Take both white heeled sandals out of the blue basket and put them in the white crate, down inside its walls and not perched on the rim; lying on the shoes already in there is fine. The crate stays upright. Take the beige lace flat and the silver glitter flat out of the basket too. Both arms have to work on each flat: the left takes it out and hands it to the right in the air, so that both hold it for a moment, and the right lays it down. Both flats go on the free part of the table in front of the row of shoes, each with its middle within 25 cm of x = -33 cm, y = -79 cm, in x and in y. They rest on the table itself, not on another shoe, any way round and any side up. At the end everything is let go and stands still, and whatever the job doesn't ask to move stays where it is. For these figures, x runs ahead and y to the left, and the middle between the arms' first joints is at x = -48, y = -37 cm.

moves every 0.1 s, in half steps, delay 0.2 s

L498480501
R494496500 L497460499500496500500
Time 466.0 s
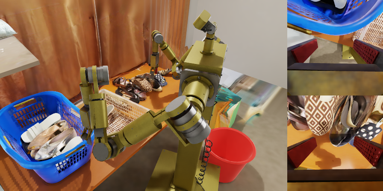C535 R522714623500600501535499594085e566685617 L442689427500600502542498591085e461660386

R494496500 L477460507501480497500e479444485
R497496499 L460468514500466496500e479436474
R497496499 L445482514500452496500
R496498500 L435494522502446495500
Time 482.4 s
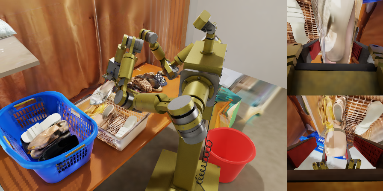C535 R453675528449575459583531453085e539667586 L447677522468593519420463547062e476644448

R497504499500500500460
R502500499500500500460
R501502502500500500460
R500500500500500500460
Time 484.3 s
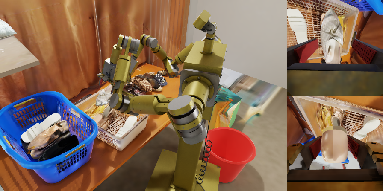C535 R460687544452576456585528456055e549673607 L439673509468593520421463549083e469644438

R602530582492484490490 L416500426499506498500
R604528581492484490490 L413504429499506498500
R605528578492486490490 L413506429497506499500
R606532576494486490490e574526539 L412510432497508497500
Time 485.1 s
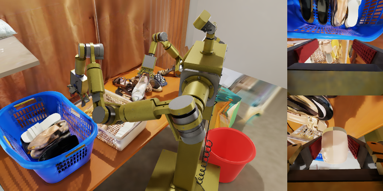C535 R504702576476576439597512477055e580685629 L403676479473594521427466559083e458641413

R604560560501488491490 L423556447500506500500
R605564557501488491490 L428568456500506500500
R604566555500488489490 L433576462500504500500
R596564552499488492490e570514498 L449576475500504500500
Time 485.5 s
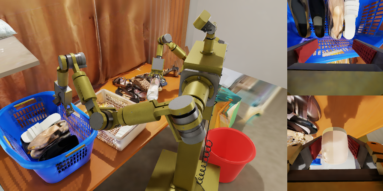C535 R526714588488577437599506488055e597689633 L386687470474594523431465563083e457643407

R590560548500490494490e563514492 L461572488
R567544531500494494490 L475554497e505516513
R545530521500494496490 L488536503
R522514511 L497518503
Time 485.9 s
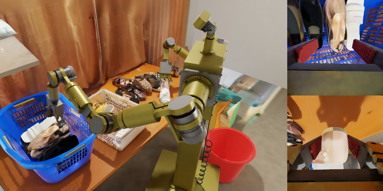C535 R545726597498577436600500496055e610691633 L377701466474594523432466565083e457645405

R506504504 L500506500
hold
hold
hold
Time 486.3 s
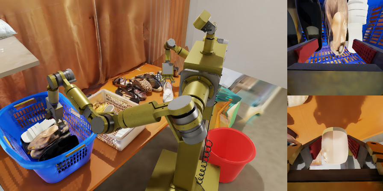C535 R547728599499577436600500498055e615691632 L377703467474594523432465565083e458647407

hold
R519508503501502502490 L496522506
R536518509501504502490 L492544512498502501500
R547524509501504502490 L490562517
R549524510 L486568519
R540524508 L488558513
R526526505502502499490 L491548510
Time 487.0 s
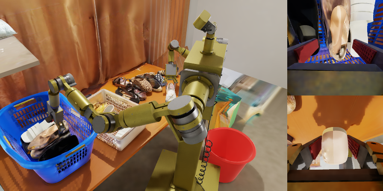C535 R556732601496577437600501495055e622693630 L374715470474594523433465565083e459648410

R513526501e513514478 L490540508
R504526500e503514480 L492536507
R499516498498500501519 L496520506498500501460
R501506497498500501519 L499506503498500501460
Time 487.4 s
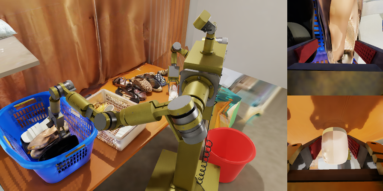C535 R559737602495578438600502495055e626694627 L372724472474594523433465565083e459648413

R499502498500500500518 L500502500500500500460
R500500500500500500508 L501502497500500500460
L502502499500500500460
L500502500500500500460
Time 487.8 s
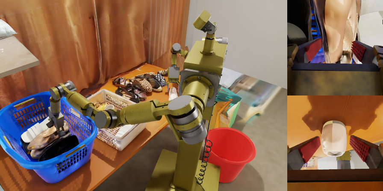C535 R560738602496578437600501495072e627695626 L371724473473594523433465566069e460647415

hold
hold
R502482514 L503484497
R503464529 L507464495
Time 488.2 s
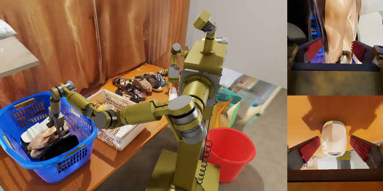C535 R560738602496578437600501495072e626694627 L371724473473594523433465566069e459647414

R483452537501504502500 L508436493
R461446537501506504500 L508412493502498499490
R428440508500510506508 L506392493504496499490
R401436479500514506508 L505382496506496498490
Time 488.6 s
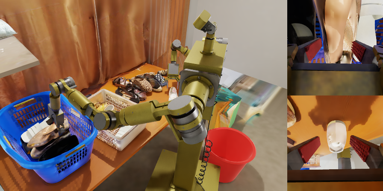C535 R556729608493577437600503493072e621692631 L373713471474594522433466566069e459644412

R392434457501512504510e408498502 L510380504506494498490
R392432446501510504507e397496496 L516382513506492498490
R391430438500510504505 L536402535504494500490
R393430438501512502500 L553420552503494501490
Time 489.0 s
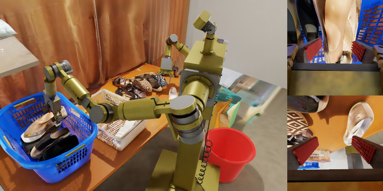C535 R535716601486578439598504482080e605689633 L376689471476594524429466561069e457636413

R395432437503512501500 L568448567502494499490
R396432434501510502500 L579466578501492502490e521522556
R396432434501510502500 L583480583499494503490e525530563
R396432434501510502500 L586490586499496503490
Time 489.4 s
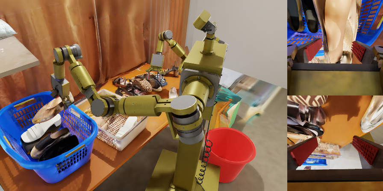C535 R513702587479578441596505473081e584684631 L390676484473593524425465556069e459634420

R397432432501510502500e395456458 L586494584499496503490
R398432433503510501500e397450453 L587498583499494503490
R399430431501510502500 L588500585499494503490
R399432431501510502500 L588502585499496503490
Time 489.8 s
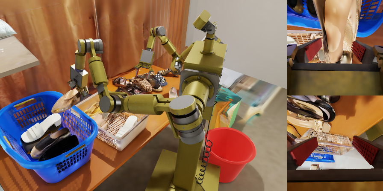C535 R487687572473579445593506463081e561673624 L411674504471593521423464552069e466638434

R398432433503510501500 L587506583499496503490e528492549
R398432433502512499500 L586508584499496503490e529486544
R405436435500512500500 L575510573499496503490
R411438439501510502500 L570510567501496502490
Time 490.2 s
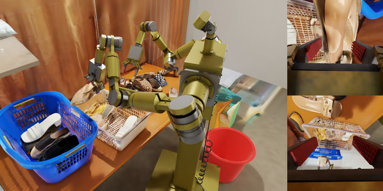C535 R468675560469579448589506456081e546661615 L427676519469593519421464549069e472638444

R435454455501506502500 L552508548
R458470470502504499500 L534504531
R481486486 L514500514
R496494495
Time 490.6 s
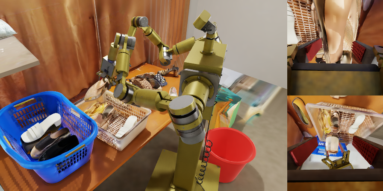C535 R453665551466580450587506450081e537648607 L438677530468593519421462548069e476635450

hold
hold
R491512489497500499500
R481522475497500497500
R475532465498500494500
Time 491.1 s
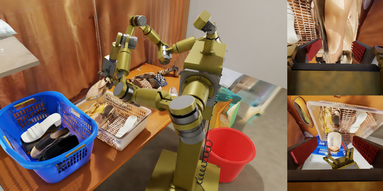C535 R452665550465579450586506450081e536646605 L439677531468593519421463548069e476634450

R470540458e494492490
R476536462e498496501
R483532474
R487526477
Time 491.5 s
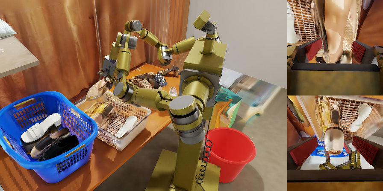C535 R446672541467579449587504451081e535646602 L439677531468593519421463548069e476634450

R488522477
R493512488498500501460e500496506
R499504496498500501460e502494514
R501502504500500500460
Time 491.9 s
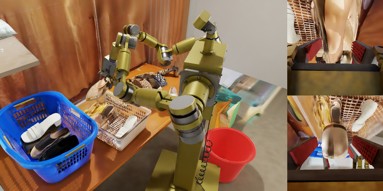C535 R444676536467579448587503451074e534646601 L439677531468593519421463548069e476634450

R501502502501500497460
R500500500500500500460
R500500500500502500460
hold
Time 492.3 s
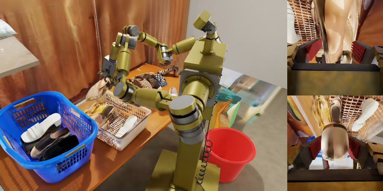C535 R443676538467579449587504450056e534645603 L439677531468593519421463548069e476634450

hold
hold
hold
L500500500500498500515
R500500500 L499500498500498500515
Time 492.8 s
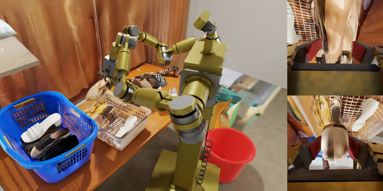C535 R443676537467579449586504450056e535645603 L439677531468593519421463548069e476634450

R502514516 L493494483500498500515
R504528531e514510535 L487490468500500500508
R522546554500498500490e529532555 L469484445
R539558575500496500490 L455478425501502502500
